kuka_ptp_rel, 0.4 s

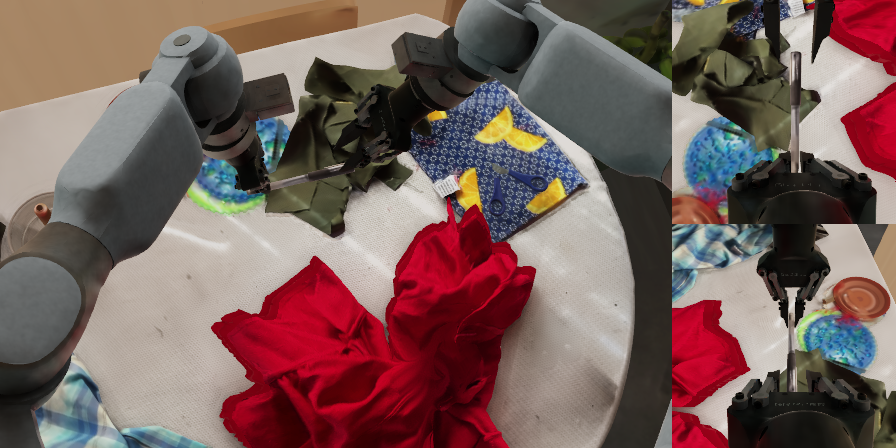R joints 18 45 -68 68 44 -15 -62, 585 -165 162, 8 61 -79, 99 -14 0, 31. L joints -24 -87 86 -45 -41 29 66, 600 -61 116, -2 -19 -98, -99 13 0, 11. Camera 85 26 1236, 36 -13 -93, -34 -94 0

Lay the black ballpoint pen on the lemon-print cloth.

R: PTP_REL {A1 -1.53, A2 0.97, A3 1.15, A4 -0.06, A5 -0.56, A6 -0.48, A7 0.95}
R: GRIP(30.2)
L: PTP_REL {A1 0.21, A2 -0.56, A3 -0.63, A4 0.02, A5 -0.43, A6 0.47, A7 -0.73}
L: GRIP(0.0)
